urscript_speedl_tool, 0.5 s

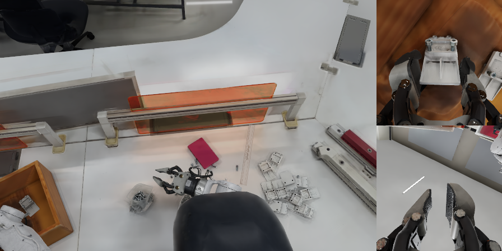R -126 951 356, -93 8 37, -33 29 -90, 19. L -749 1194 249, -54 82 18, 32 0 95, 49. Camera 1257, -2 87 50, 100 2 0

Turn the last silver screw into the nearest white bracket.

speedl(in_tool([0.000, 0.000, 0.000, 0.00, 0.00, 0.00]), a=5) # right
rq_move(214) # right
speedl(in_tool([-0.034, 0.000, 0.011, -0.01, 0.01, 0.00]), a=5) # left
rq_move(246) # left
